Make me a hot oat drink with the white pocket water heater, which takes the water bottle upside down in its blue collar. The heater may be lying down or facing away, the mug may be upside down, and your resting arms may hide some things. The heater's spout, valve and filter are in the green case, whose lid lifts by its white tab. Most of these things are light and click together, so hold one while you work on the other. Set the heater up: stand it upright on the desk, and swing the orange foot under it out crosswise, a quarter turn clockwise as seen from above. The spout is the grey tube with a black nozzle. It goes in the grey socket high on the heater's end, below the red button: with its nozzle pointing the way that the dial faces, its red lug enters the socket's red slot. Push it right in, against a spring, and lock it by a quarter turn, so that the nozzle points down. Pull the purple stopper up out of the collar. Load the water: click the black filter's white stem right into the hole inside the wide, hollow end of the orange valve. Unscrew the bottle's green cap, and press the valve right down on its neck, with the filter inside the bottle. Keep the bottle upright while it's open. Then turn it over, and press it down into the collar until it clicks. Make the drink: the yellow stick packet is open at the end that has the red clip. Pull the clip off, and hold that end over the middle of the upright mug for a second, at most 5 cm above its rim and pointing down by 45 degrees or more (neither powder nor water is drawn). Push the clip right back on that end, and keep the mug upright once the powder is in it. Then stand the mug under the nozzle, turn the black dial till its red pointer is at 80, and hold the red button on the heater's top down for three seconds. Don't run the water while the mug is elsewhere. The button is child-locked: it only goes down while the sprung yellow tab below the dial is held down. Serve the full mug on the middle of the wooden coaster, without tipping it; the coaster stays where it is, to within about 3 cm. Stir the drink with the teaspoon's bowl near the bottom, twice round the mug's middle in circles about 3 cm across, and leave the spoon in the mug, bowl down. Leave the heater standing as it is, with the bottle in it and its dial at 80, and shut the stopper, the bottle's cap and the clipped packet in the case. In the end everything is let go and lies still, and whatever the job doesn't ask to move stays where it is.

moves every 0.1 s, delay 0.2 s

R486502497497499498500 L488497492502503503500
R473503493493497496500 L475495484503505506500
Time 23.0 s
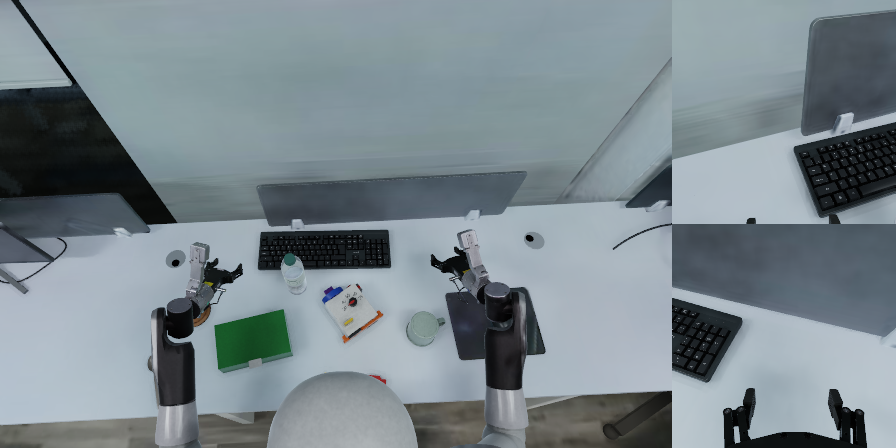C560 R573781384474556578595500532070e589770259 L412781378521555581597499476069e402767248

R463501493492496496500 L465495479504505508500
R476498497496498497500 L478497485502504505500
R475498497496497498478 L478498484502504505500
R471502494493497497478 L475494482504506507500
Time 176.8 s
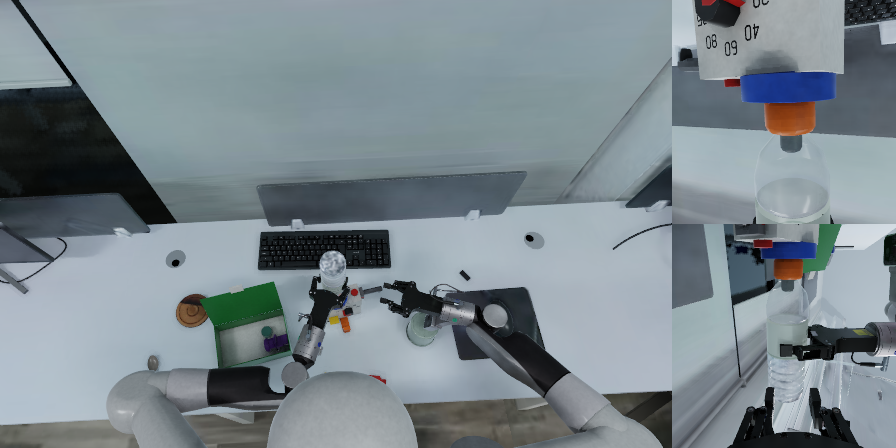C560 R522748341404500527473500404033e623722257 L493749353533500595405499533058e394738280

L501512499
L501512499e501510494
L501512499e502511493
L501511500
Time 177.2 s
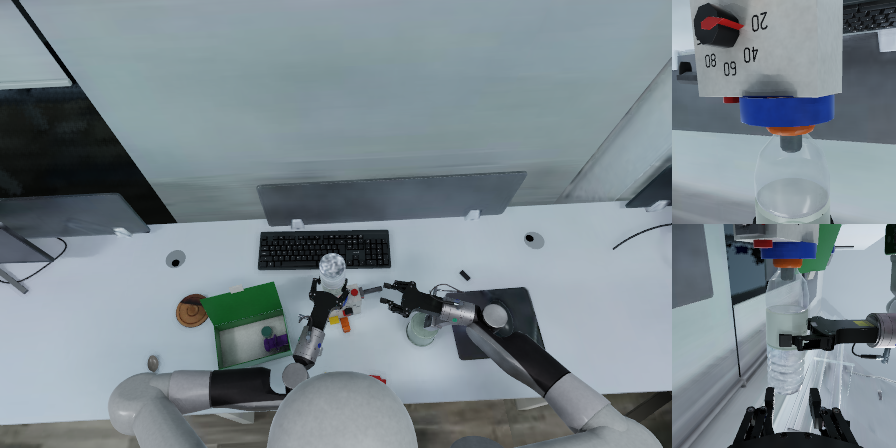C560 R522748341404500527473500404033e623722257 L493753353533499594406499533058e394740279

L500511500
L500511500
L501511499
L501511499
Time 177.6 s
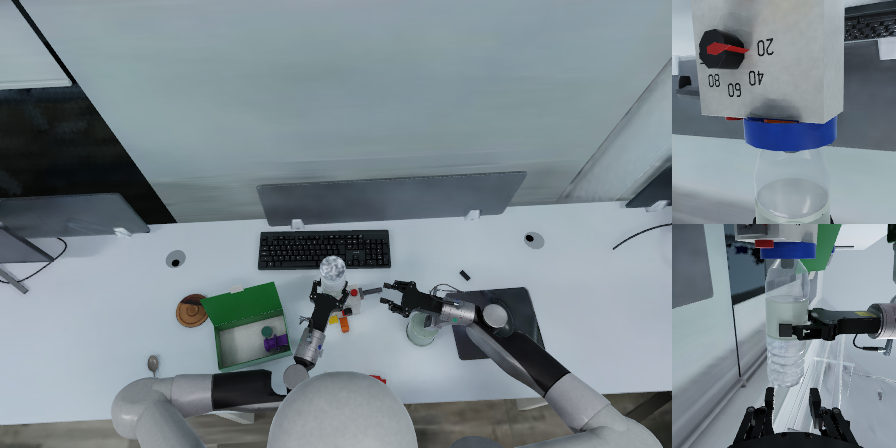C560 R522748341404500527473500404033e623722257 L493756353533499595405499533058e394743277

L501514499
L500517499
L500519498
L500517499
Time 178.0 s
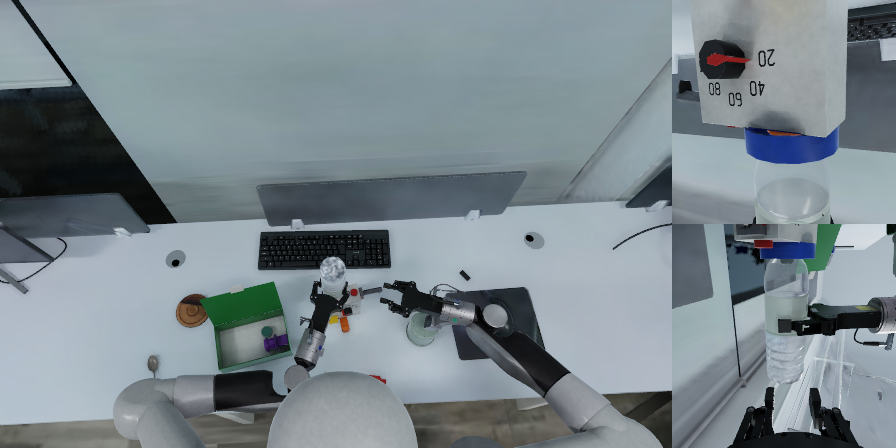C560 R522748341404500527473500404033e623722257 L493759353533498594406499533058e395744277

L501514499
L501515499
L500514499
L501512499
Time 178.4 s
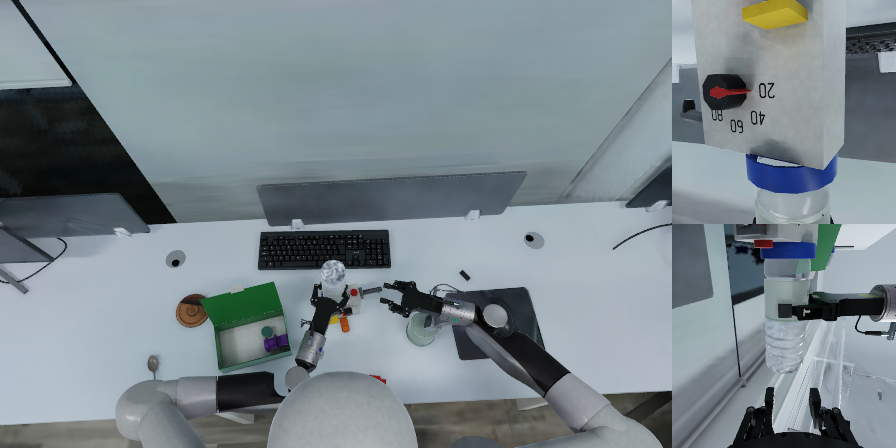C560 R522748341404500527473500404033e623722257 L493763353533499595405499533058e396745276

L501515498
L500516498
L500518497
L500521497497500502490
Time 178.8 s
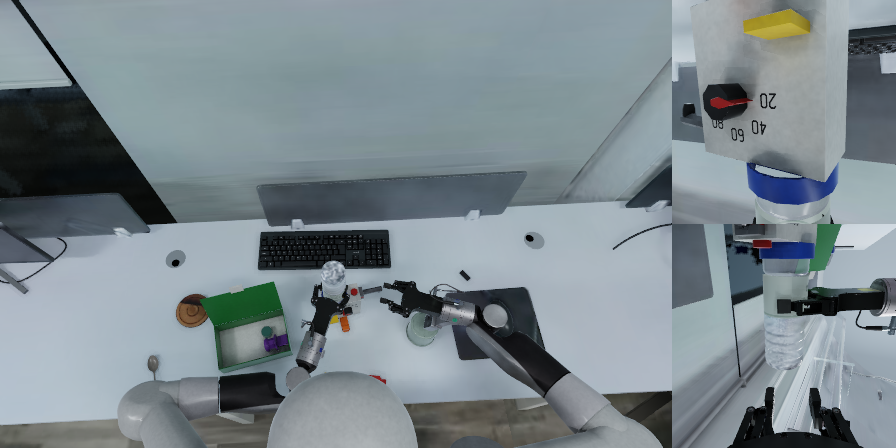C560 R522748341404500527473500404033e623722257 L493764354533496594405500533058e396746276

L500522497497500502490
L499522497496500502490
L499522496495500502490
L499521496495500502490
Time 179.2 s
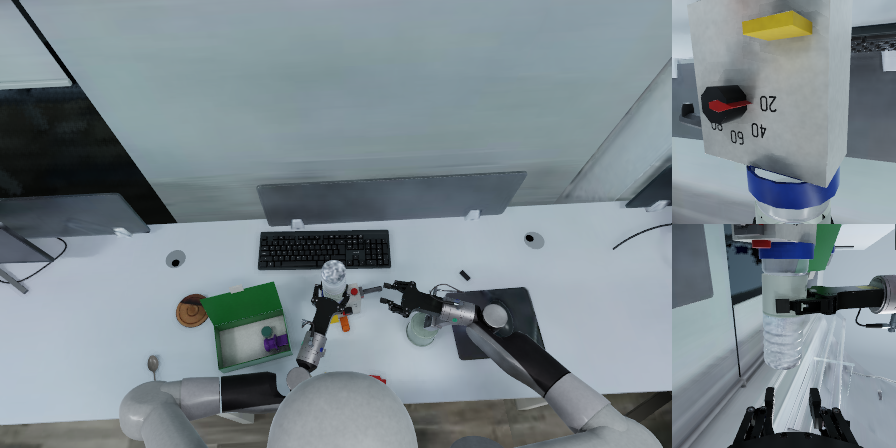C560 R522748341404500527473500404033e623722257 L493764354533494594405500533058e397747276

L499521496495500503490
L499521496495500503490
L499521496495500503490
L499521496495500502490
L499521496495500502490
R501504497501495493500 L499521496495500503514
R502507493503490487500 L499521496495500503512
R505501496504489486500 L499521496495500502511
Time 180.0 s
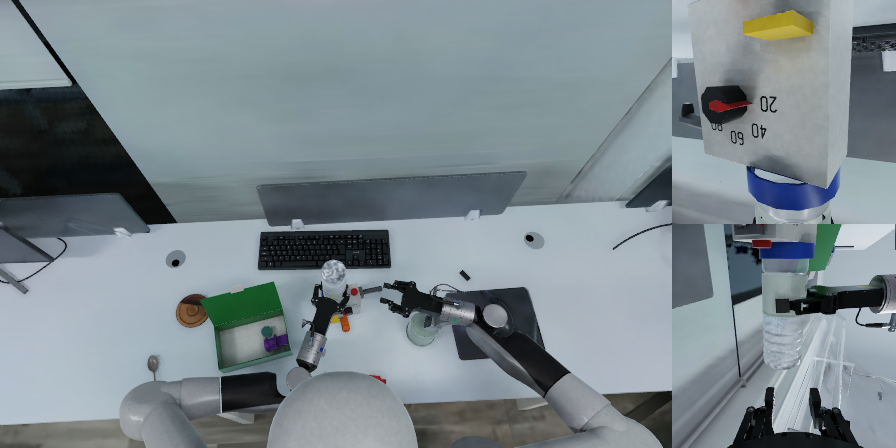C560 R522750339403507522478502402033e623722258 L493765354533496594405500533063e397747276

R506499496504489486500 L500510497
R509496498504490486500 L495502485
R511494499503490486500 L490498471
R508493501502494491500 L491500474
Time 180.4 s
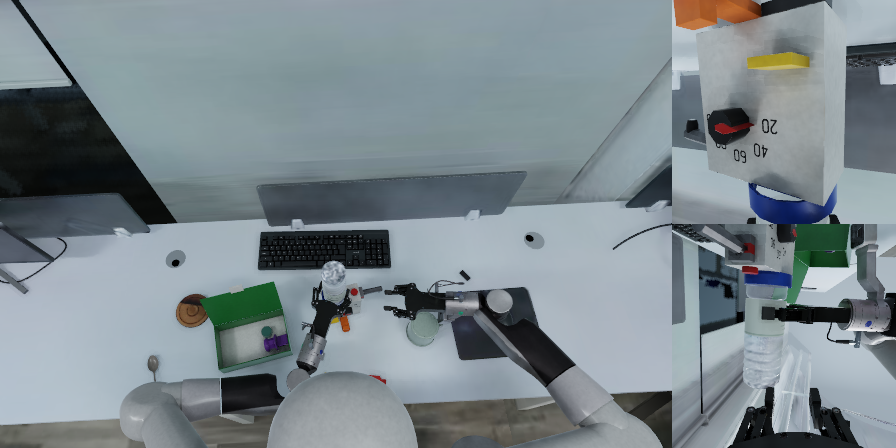C560 R525751336404527507495508400033e622721260 L492767350533498595405500533069e395747274

R511495502503494491500 L490502474496502499461
R518501499502492486500 L486502469494503497461
R514498502502495490500 L488504476495502498472
R517501503502494490500 L489508484492504495491
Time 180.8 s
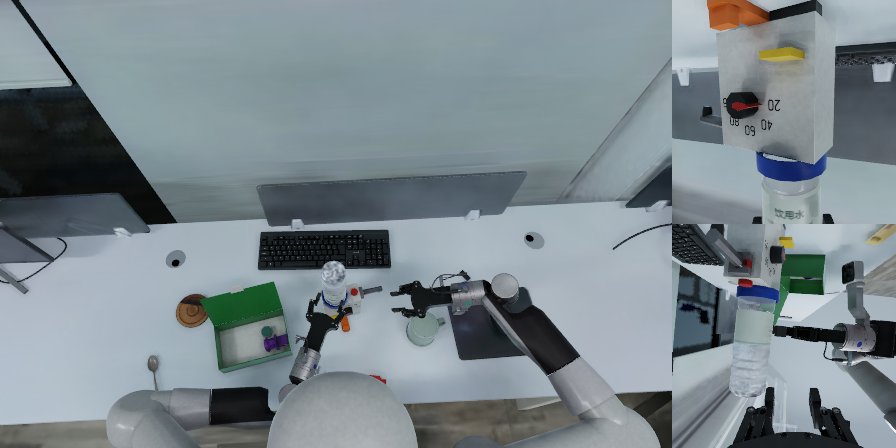C560 R530752335409541499506510401033e621720263 L488766340535500594406503535039e390744270

R526509501502492486500 L488511486489507491500
R530513504502493485500 L485512487488507491500
R529517504501494486500 L486511489489506492500
R525515505501495489500 L489508492492505494500
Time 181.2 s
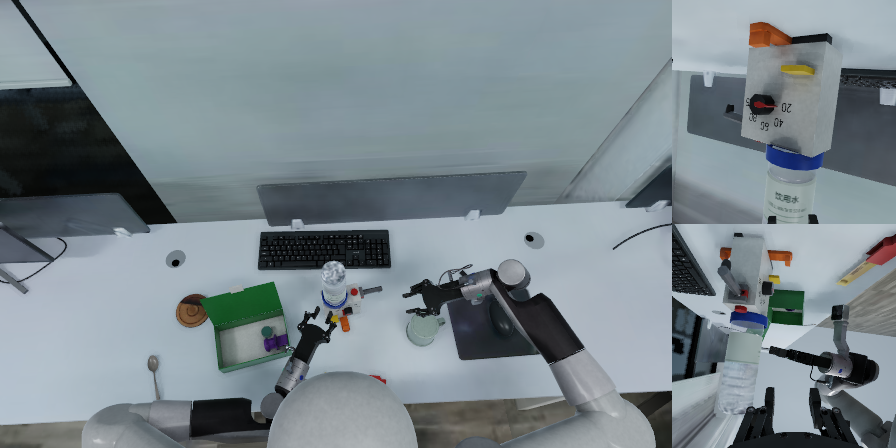C560 R540755335418557491517510402033e620717266 L484768335543508590411518541030e382739263

R526516506502497490500 L491508493493504495500
R526520507503497490500 L493509493492504494500
R524525505502497490500 L493509493491504493500
R515517503500498493500 L494506496494502496500
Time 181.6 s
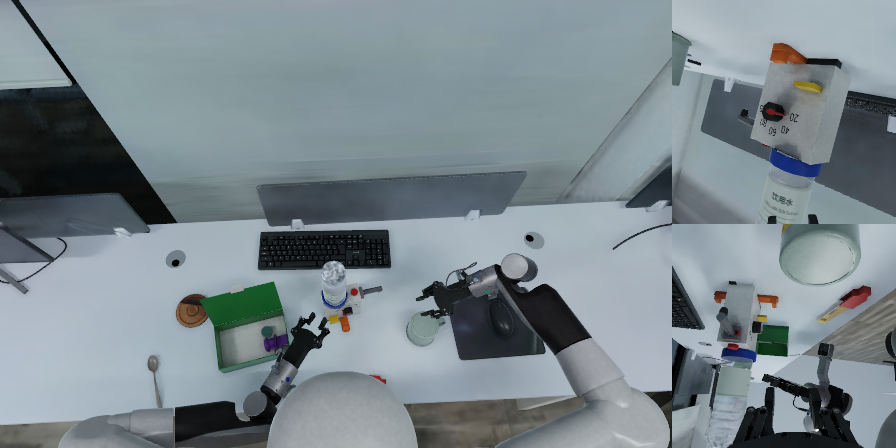C560 R551766336429569487525507403033e620709269 L481771331552513584418534546030e377733257

R514518503500498495500 L496506496494502496500
R518524504501498494500 L498508494492504494500
R521530503500498492500 L497508495492505494500
R513521501499499495500e496491508 L496506498494502496500
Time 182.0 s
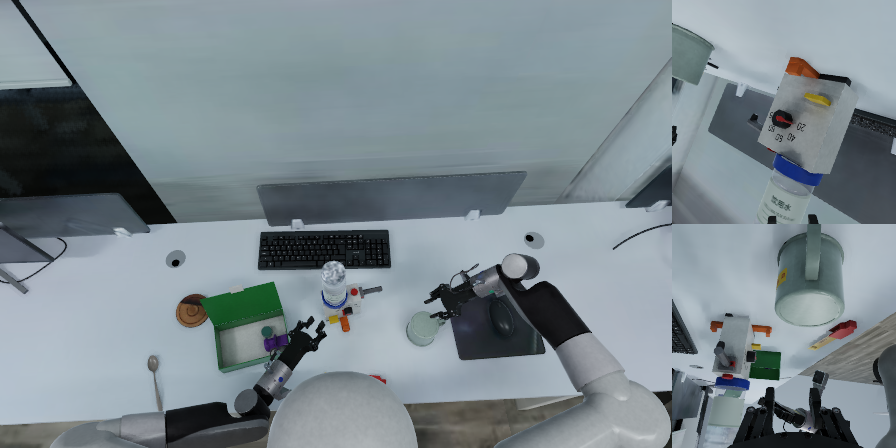C560 R558774338436575486528506404033e618706272 L481773329558517580423545546030e375730255

R513521501500499495500e495489509 L497506499494502496500
R520524504501498492500 L500507497493504494500
R522528505500498492500 L499508498492504494500
R513520503500499495500 L498507499494502496500
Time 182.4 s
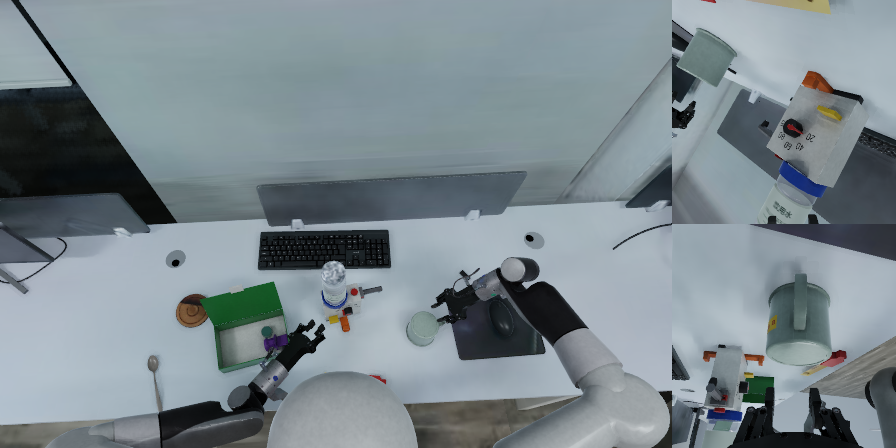C560 R564783338442580485530504405033e617705274 L481774328563518576429553546030e374728253

R514522501500499495500 L499506499494502496500
R518527502500498493500e491494513 L500507497492503494500
R521532502499498492500e489494517 L500507498492503493500
R515519503500498494500 L499506499495502496500
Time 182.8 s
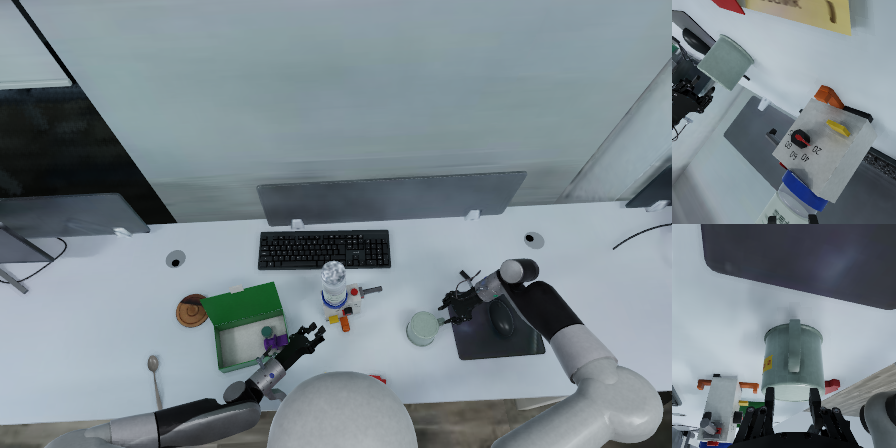C560 R572795339450585483533501405033e615705278 L482776327569520570437565543030e373726252

R506507502 L500508498492503495500
L502510495488505491500
L502509493487506489500
L502508491486506490500
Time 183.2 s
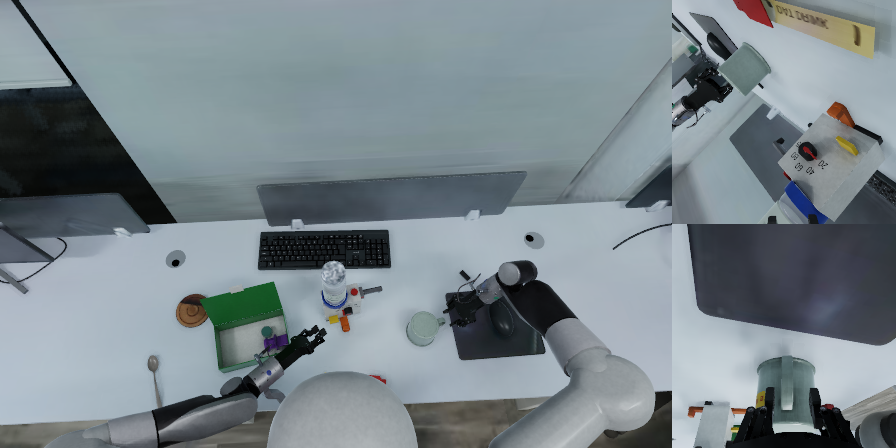C560 R574798339453587483534500406033e613704280 L483778325576521562448577538030e373726252

L501507487485505491500
Re498495503 L501505485485505491500
Re498495503 L502503481485505491500
R501498502 L502502478485505492500
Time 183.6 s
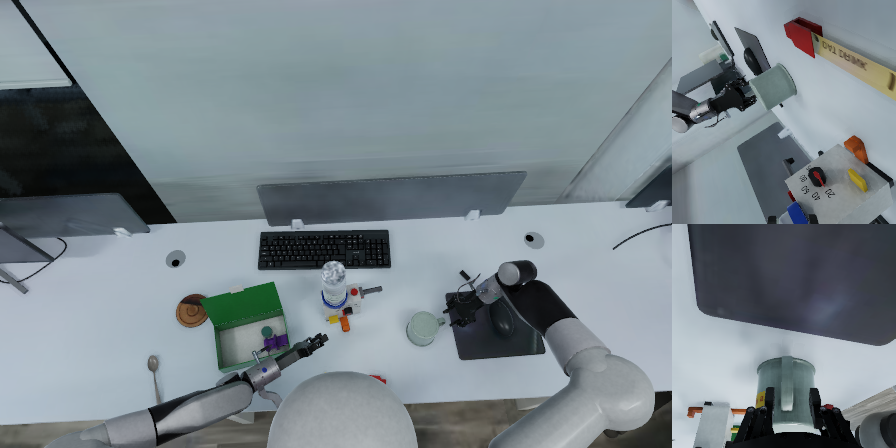C560 R574798339453587482534499406033e613704280 L485780319583521551463590524030e372725250

R500498502 L502501477485504493500
L502501480487503494500
L502502483489503495500
L501503489493502497500
